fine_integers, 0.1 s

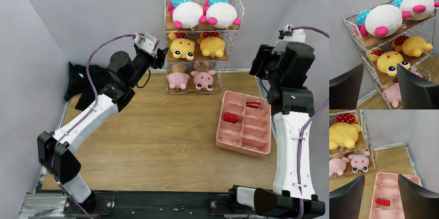R 394 -362 428, 96 -14 -25, -16 -99 -4, 53. L 476 -9 446, 79 -56 25, -51 -83 -23, 53. Camera -97 -38 907, 54 2 -84, 0 -100 -2
39429,-36179,42788,24254,-2319,18754,5309,47586,-861,44596,16114,-7270,22306,5340

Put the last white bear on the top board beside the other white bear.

39421,-36178,42803,24237,-2316,18774,5360,46799,-864,45094,15817,-7044,22623,5406
